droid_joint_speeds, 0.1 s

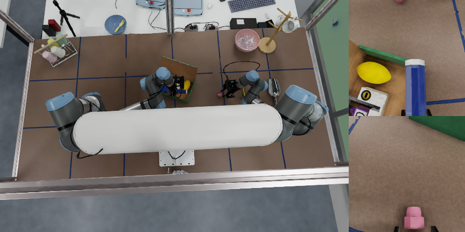R joints 46 -86 84 -23 138 -26, 401 -390 36, -8 49 -87, 99 17 0, 45. L joints -30 -136 -99 -93 -116 21, 390 -15 173, -2 -25 -97, -100 10 0, 30. Camera -148 13 1628, 24 0 -97, -5 -100 -1

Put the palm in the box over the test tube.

[0.23, -0.06, 0.10, -0.18, 0.21, -0.17, 0.48, 0.00, 0.00, 0.00, 0.00, 0.00, 0.00, 1.00]
